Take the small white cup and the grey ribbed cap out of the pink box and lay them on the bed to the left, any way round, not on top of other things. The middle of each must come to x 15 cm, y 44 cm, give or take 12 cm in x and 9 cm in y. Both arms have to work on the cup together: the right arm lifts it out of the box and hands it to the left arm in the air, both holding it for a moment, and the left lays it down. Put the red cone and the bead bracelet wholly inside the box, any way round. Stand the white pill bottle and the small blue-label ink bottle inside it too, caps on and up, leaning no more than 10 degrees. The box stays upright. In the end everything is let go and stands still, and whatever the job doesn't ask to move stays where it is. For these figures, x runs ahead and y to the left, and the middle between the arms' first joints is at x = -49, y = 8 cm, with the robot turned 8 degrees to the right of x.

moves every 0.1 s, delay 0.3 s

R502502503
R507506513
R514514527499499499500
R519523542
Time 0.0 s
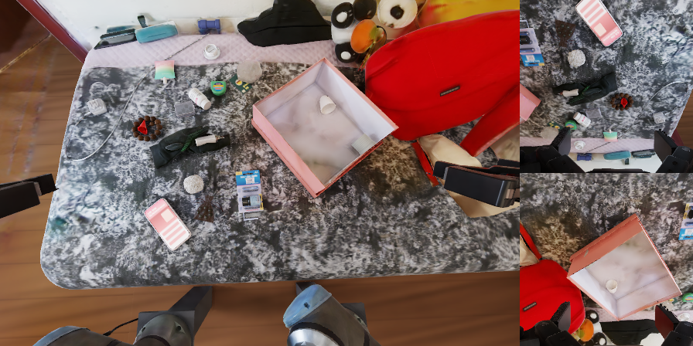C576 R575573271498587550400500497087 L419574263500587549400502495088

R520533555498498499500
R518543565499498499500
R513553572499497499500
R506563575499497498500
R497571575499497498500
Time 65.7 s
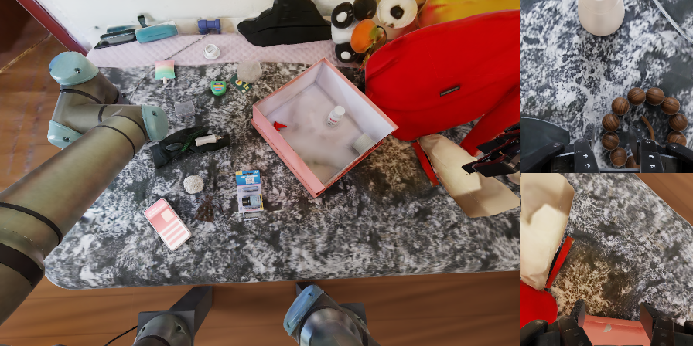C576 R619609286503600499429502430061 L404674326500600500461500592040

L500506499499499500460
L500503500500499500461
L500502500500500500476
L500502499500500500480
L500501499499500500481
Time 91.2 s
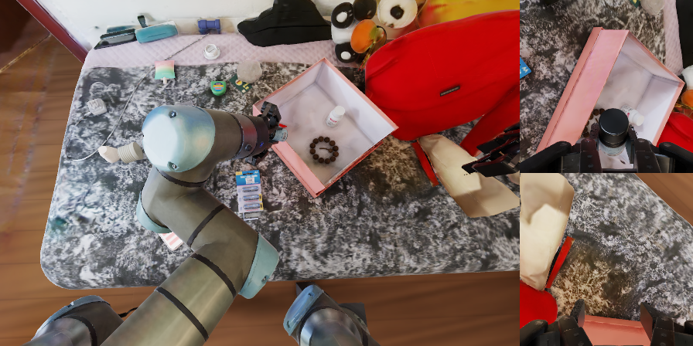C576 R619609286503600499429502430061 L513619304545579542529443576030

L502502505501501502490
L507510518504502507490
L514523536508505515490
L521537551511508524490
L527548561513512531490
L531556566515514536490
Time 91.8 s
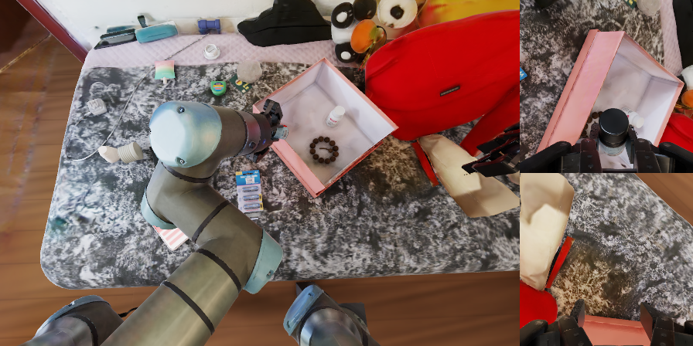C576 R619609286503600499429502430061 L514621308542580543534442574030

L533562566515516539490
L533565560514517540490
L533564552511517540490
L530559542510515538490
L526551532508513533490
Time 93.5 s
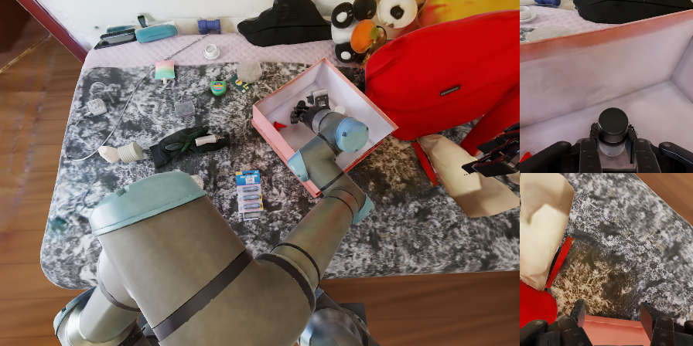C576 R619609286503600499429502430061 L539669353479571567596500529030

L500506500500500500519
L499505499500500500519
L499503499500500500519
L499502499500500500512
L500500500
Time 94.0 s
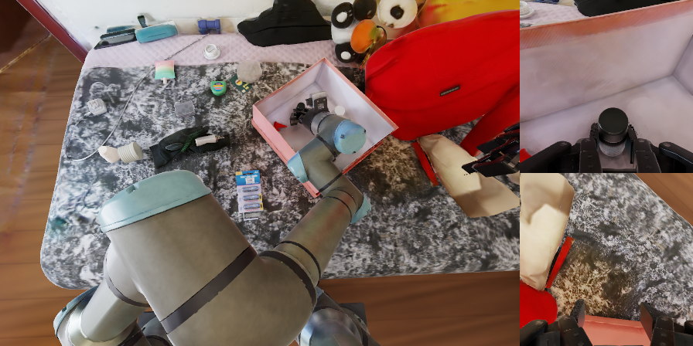C576 R619609286503600499429502430061 L539672353479571567596500529033

hold
L500495500
L500489500
L500483500
L501480500
L501480501
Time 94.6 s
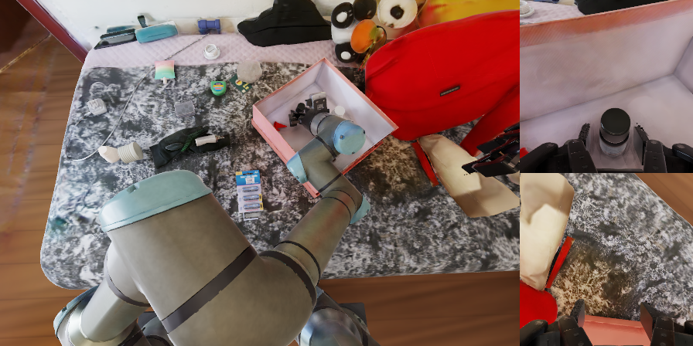C576 R619609286503600499429502430061 L538672353479571567596500529049

L501480501
L501487501
L500493500
L500498500
L500498500
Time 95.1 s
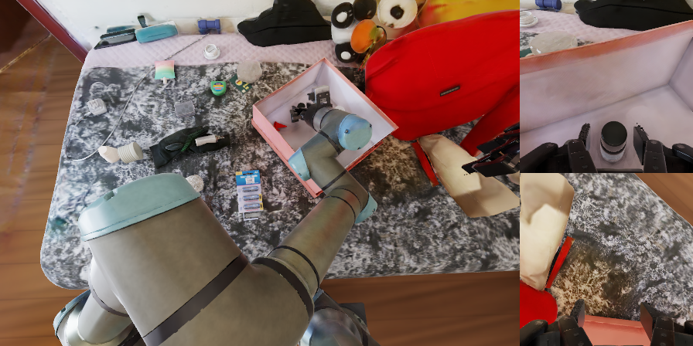C576 R619609286503600499429502430061 L539664353479571567596500529049

L501498500
L501498500
L500498500
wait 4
L497495498499499499500
L488480491497497496500
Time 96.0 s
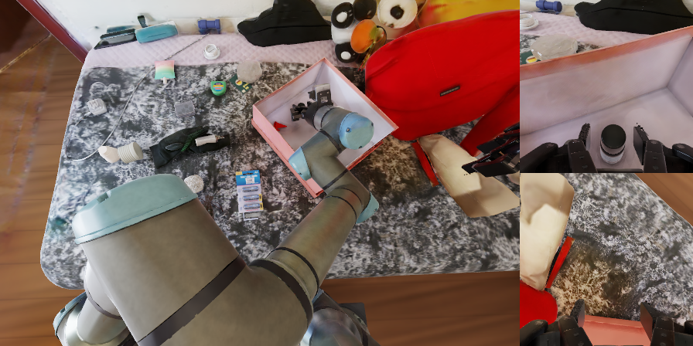C576 R619609286503600499429502430061 L539663353479571567596500529049

L475460479492494492500
L459443465489490489500
L448434452486487487500
L440434440485485487500
L437438434485484487500
L440448433486485489500
L450460443489487491500
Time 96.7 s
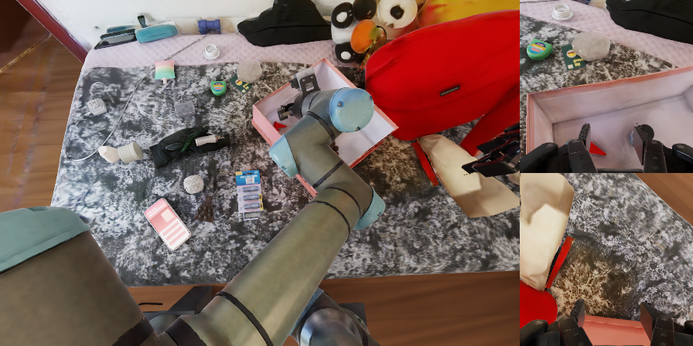C576 R619609286503600499429502430061 L524642339482583554590492542049

L468476461492492494500
L485490482496496497500
L496499495
hold
hold
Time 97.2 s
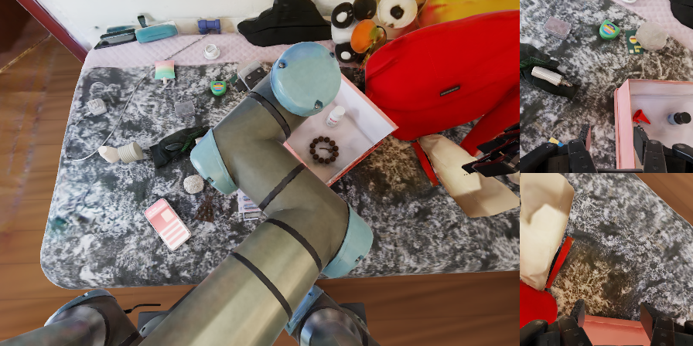C576 R619609286503600499429502430061 L503623314487593535579488560049

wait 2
L486495499
L452481494497498499500
L406462482494496496500
L370448464492494493500
L409464470495496494500
L408465456495496494500
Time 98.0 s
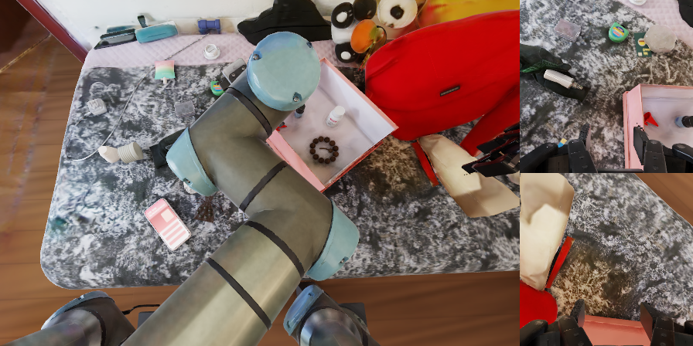C576 R619609286503600499429502430061 L492619312488594532578489562049

L405466440496496492500
L415470446497496493500
L435477445498496493500
L449483448498497495500
L447482445499497494500
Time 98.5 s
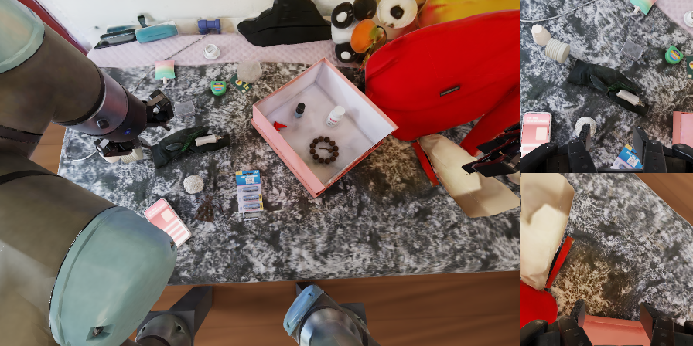C576 R619609286503600499429502430061 L444601291496597523572486568049

L478493474
L495499494
hold
hold
hold
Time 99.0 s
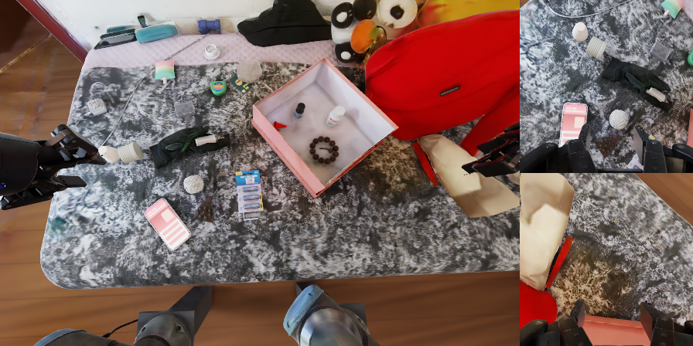C576 R619609286503600499429502430061 L426594272503598522568482571049

hold
hold
hold
hold
hold
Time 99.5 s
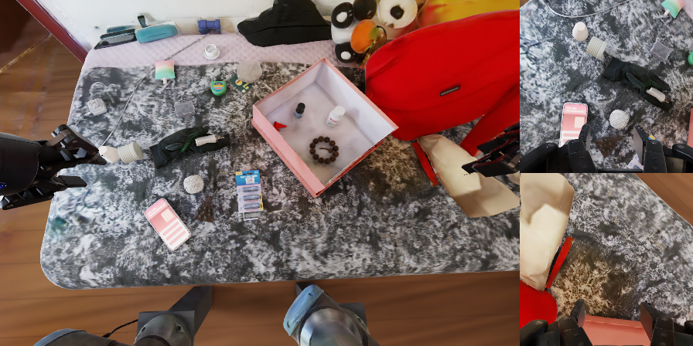C576 R619609286503600499429502430061 L426595272503598522568482571049

hold
hold
hold
hold
hold
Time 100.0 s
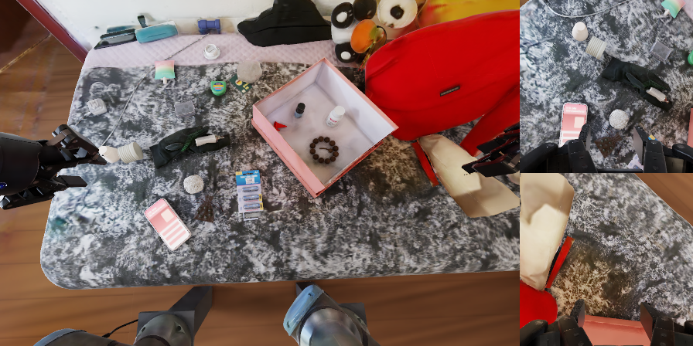C576 R619609286503600499429502430061 L426595272503598522568482571049

hold
hold
hold
hold
hold
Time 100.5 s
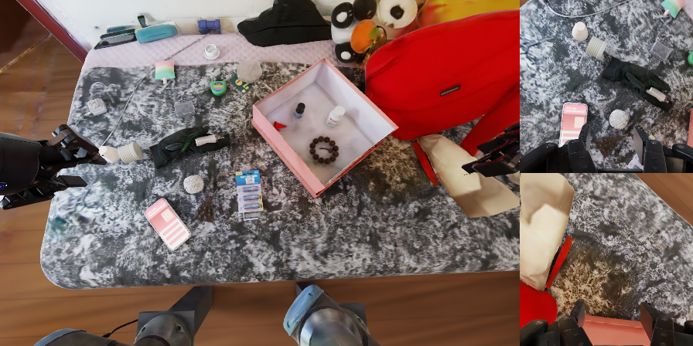C576 R619609286503600499429502430061 L426595272503598522568482571049

done
